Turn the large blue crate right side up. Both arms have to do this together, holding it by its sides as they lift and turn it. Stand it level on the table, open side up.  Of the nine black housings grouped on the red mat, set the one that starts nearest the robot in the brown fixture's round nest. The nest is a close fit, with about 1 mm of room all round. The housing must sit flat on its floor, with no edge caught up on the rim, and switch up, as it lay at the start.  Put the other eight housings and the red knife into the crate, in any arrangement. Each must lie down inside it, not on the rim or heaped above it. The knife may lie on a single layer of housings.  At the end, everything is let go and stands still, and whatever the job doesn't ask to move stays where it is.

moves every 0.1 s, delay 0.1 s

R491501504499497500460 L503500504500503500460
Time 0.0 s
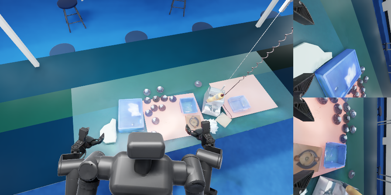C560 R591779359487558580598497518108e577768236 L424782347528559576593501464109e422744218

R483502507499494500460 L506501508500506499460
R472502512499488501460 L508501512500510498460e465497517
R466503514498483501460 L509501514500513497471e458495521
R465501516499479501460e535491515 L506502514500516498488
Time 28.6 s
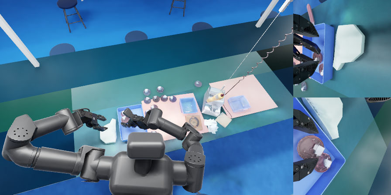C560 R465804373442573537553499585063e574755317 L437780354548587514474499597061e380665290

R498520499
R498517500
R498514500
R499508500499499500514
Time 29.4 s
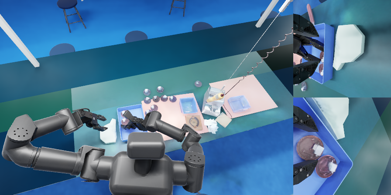C560 R464813373443573536553499585071e573756315 L437780354548587514474499597061e380665290

hold
R501490500
R500480500
R503464504
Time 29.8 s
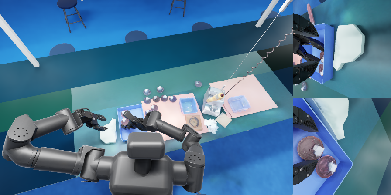C560 R464812373443574536553500585070e573756315 L437780354548587514474499597061e380665290

R505454505
R523459518501501500505
R539471528501501500505
R554487536500502498500
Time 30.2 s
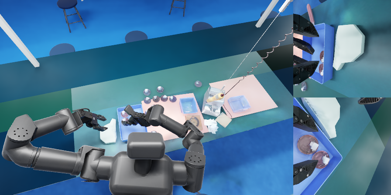C560 R470796376442574535553501585072e576751319 L437780354548587514474499597061e380665290

R555495535
R556499537500503498500
R556500536500503498500
R555499535500502498500
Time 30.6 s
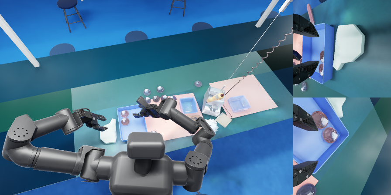C560 R488794389444575535554500584074e588744320 L437780354548587514474499597061e380665290

R556500535499502497500e518485498
R556499535499503498500e514487498
R554499534499503499500
R556499536500503498500
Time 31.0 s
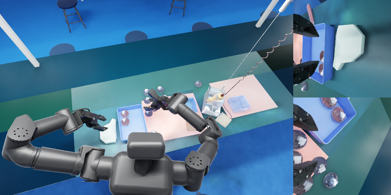C560 R511794404447577535556501583074e596736320 L437780354548587514474499597061e380665290

R556500535500503498500
R555499535500503498500
R556500534499502498500
R548510530
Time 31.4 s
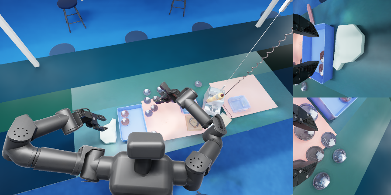C560 R532794419449578536558500582074e599730321 L437780354548587514474499597061e380665290

R542522527500502498500e489505506
R522529513e487513503
R505528503
R498517499
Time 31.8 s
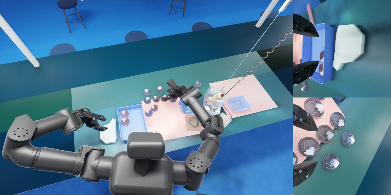C560 R545802428452579537559498580074e596731323 L437780354548587514474499597061e380665290

R499507499
hold
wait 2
R499511498
R499521497
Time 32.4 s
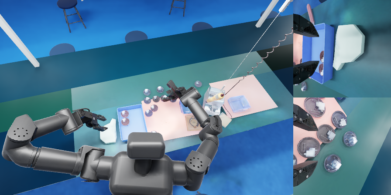C560 R545804428451579537559499580074e595732323 L437780354548587514474499597061e380665290

R499525497
R500523498
R500516500
R501513501
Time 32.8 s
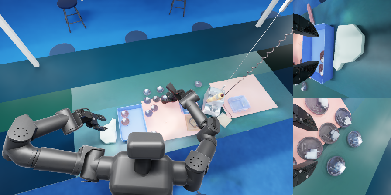C560 R545812427451579537559499581074e593735323 L437780354548587514474499597061e380665290

R500506501500500500479
R499503499500500500479
R500501499500500500483
R500501500500500500492
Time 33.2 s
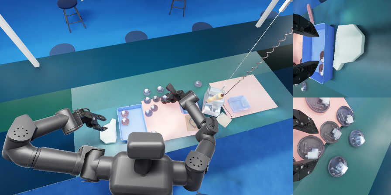C560 R545815427451579537559499581063e591736323 L437780354548587514474499597061e380665290

R500501500500500500492
R500501500500500500492
R500492500
R500482500
R501466500
R501455502
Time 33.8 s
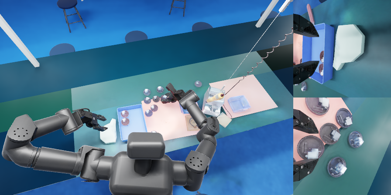C560 R544811427451579536559500581063e593735323 L437780354548587514474499597061e380665290

R488453492502498504490
R474456481503497507490e519501483
R463476468503497508490e516515476
R456492461503497509490
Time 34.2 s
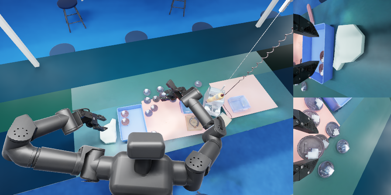C560 R538794422445575537557501582063e600733319 L437780354548587514474499597061e380665290

R453502455501497508490
R454502455500498506490
R453501456499499504490
R452501456498500503490
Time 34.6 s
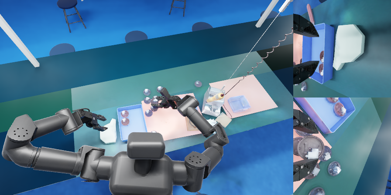C560 R520794405437568537555505583063e603741311 L437780354548587514474499597061e380665290

R451500456497499500490e483525493
R450500455497497498490e476526498
R449497457498495497490
R450498457498493495490
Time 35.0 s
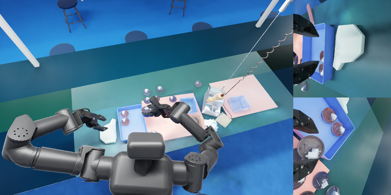C560 R502794387438571534554507584063e596749308 L437780354548587514474499597061e380665290

R451498459499491494490
R451498459500489494490
R453498461501488494490
R453498460502488495490
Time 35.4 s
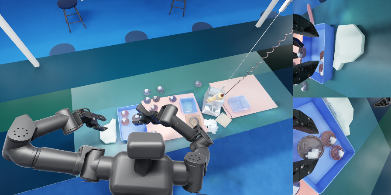C560 R484795370441576526544503590063e584754312 L437780354548587514474499597061e380665290

R459502465501490496490
R465505469501492497490e480499510
R478511481500496498490e493496508
R488513490
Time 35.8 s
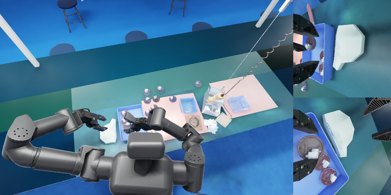C560 R469796356442579520533500595063e574756315 L437780354548587514474499597061e380665290

R496509497
R498503498
hold
hold
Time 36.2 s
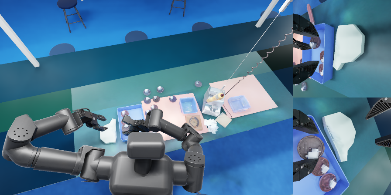C560 R468799355443579520532500595063e574756316 L437780354548587514474499597061e380665290

R500507500
R500515500
R502522498
R500523497e510497499
R499522497e508496500
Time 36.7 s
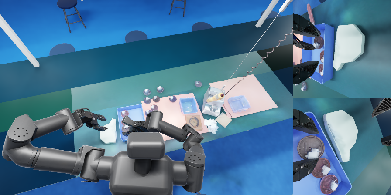C560 R467804354442579520532500595063e575756315 L437780354548587514474499597061e380665290

R500520499
R500516501
R499513500
R500507500500500500514
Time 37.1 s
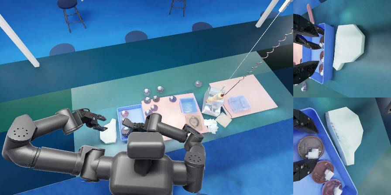C560 R466811354442579520532500595063e577755315 L437780354548587514474499597061e380665290

R500503500500500500508
R501501501500500500505
hold
hold
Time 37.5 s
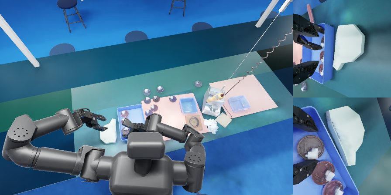C560 R466813354442579520532500595070e577755315 L437780354548587514474499597061e380665290

hold
R500489500
R500478500
R502460506501500501500
R505450511501501502500
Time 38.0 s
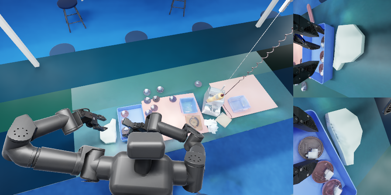C560 R467808354442579519532500595070e577754316 L437780354548587514474499597061e380665290

R517459532502502506505
R527474548502501510505e541472505
R541491559502503507500e542471503
R544499560500504503500
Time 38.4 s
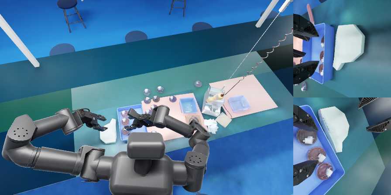C560 R471794363435574520532503595073e583749318 L437780354548587514474499597061e380665290

R542501558499504498500
R541500559499505494500
R538498558499506492500
R538497557499506491500
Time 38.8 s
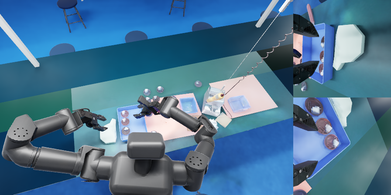C560 R487795387437574522537504593074e590739322 L437780354548587514474499597061e380665290

R539498557500506492500
R540498558501507495500e487486514
R534509551502506499500e488497508
R528519544502505502500
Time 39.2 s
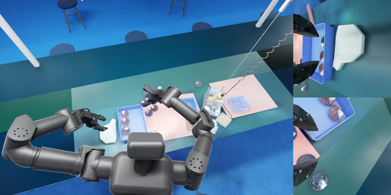C560 R503795413447580528546499589074e585732329 L437780354548587514474499597061e380665290

R518528524500503501500
R507529508
R498518498
R499508497
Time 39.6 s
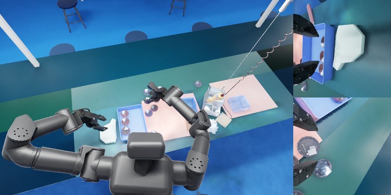C560 R509803422447579531549499587074e581733330 L437780354548587514474499597061e380665290

hold
hold
R499510499
R499520497
R500525496
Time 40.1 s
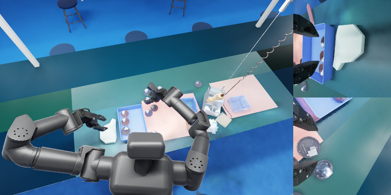C560 R509806422447579531549499587074e581734329 L437780354548587514474499597061e380665290

R500523498
R499516500
R499512500
R499506500500500500479
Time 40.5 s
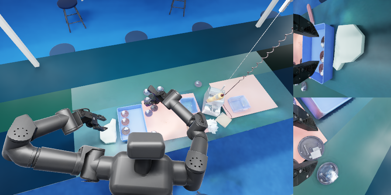C560 R509814422447579531549499587074e578737329 L437780354548587514474499597061e380665290

R499503500500500500479
R499501500500500500483
R499501500500500500491
R500500499500500500491
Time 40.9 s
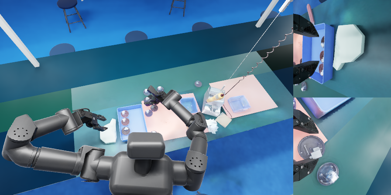C560 R508815422447579531549499587063e578738329 L437780354548587514474499597061e380665290

R500500499500500500491
R500491499
R500481500
R500463501
R500452501501498500490
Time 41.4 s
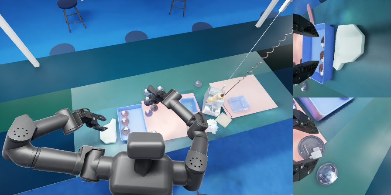C560 R508811421447579530549500587063e580736329 L437780354548587514474499597061e380665290

R489453484501495501490
R479460466501492501490
R471478450501490501490
R469491445501489500490e512515485
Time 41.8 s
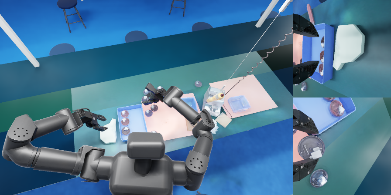C560 R503795412444578527542499591063e586732328 L437780354548587514474499597061e380665290

R468501439499489500490e506518486
R466500439499489500490
R468500440499489499490
R467500440499488499490
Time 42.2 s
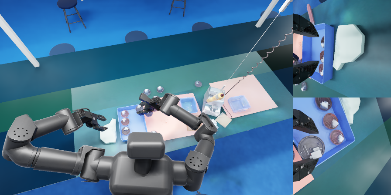C560 R491794388441579518528499596063e589737324 L437780354548587514474499597061e380665290

R472504447500490500490
R475507455500493500490e494517492
R485513469499496499490e493517492
R489514481
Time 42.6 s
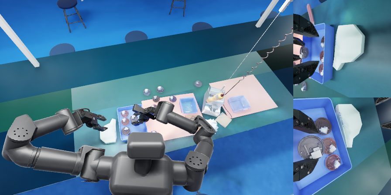C560 R482795371440579511517499599063e589741322 L437780354548587514474499597061e380665290

R497510492
R498504495
hold
hold
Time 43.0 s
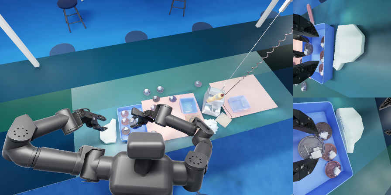C560 R480799366440579510516500599063e587744320 L437780354548587514474499597061e380665290

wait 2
R502508500
R504516500
R504522499
R502523499
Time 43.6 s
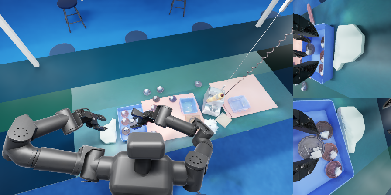C560 R480801366440579510515499599063e588745319 L437780354548587514474499597061e380665290

R501521499
R501520499
R500517500
R500514500
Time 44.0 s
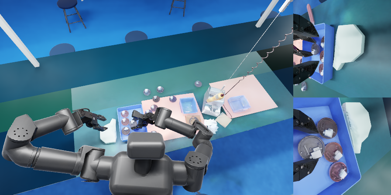C560 R480809366440579510515499599063e588747317 L437780354548587514474499597061e380665290

R499508500500499501514
R499503499500500501508
R500501499500500500505
hold
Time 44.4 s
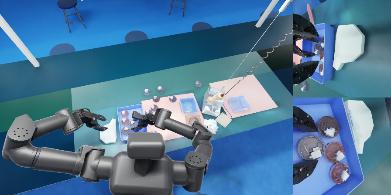C560 R480813366439579510515499599070e588748317 L437780354548587514474499597061e380665290

hold
hold
R501491500
R501482500
R502466504
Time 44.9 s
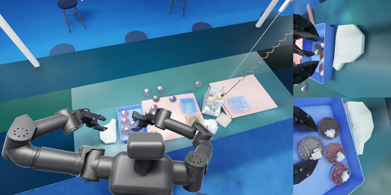C560 R480811366440579509515500599070e588747317 L437780354548587514474499597061e380665290

R504457505
R517459517501497498505e507481511
R530468527501494496505e513472512
R541483537501494495500
